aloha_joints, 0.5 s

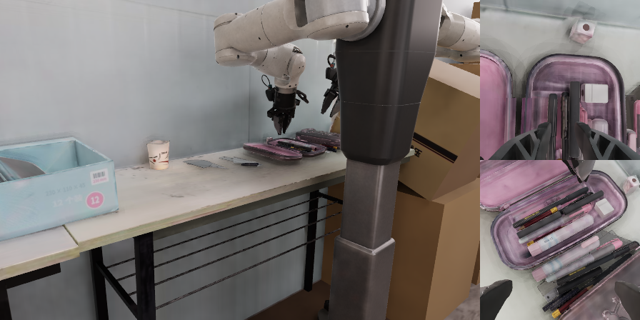R joints -155 -22 148 -132 34 47 49, 281 -283 142, 28 37 -89, 80 -60 0, 82. L joints 11 -87 7 -82 -153 8 65, 397 -165 74, 23 -26 -94, -9 -97 24, 20. Camera -405 869 315, 68 -69 -26, -71 -70 1
[0.193, -1.523, 0.127, -1.435, -2.668, 0.131, 1.132, 0.24, -2.712, -0.387, 2.579, -2.297, 0.585, 0.829, 0.861, 1.00]

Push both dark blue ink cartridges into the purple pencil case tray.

[0.187, -1.366, 0.133, -1.650, -2.698, -0.075, 1.267, 0.29, -2.712, -0.387, 2.579, -2.297, 0.585, 0.829, 0.861, 1.00]
